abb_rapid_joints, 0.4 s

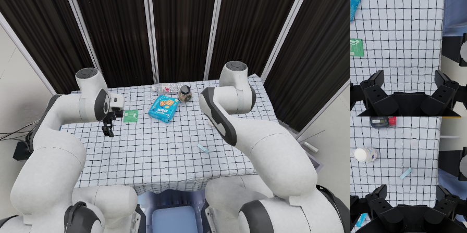R joints 0 -40 1 -153 1 112 45, 326 -242 309, -2 0 -100, -100 -1 2, 85. L joints -1 -40 1 -153 0 112 45, 331 247 312, -1 0 -100, -100 1 1, 85. Camera -188 -7 1114, 57 -3 -82, -7 -100 -1
T_ROB_R: MoveAbsJ [-0.5,-40.4,1.1,-153.3,0.9,111.6,44.8], vmax, fine, tool0;
T_ROB_R: g_MoveTo 85.0;
T_ROB_L: MoveAbsJ [-0.9,-39.9,0.5,-152.6,0.0,111.9,44.9], vmax, fine, tool0;
T_ROB_L: g_MoveTo 84.9;

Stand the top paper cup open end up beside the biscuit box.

T_ROB_L: MoveAbsJ [-1.0,-33.3,-1.7,-149.4,-7.6,111.8,30.4], vmax, fine, tool0;
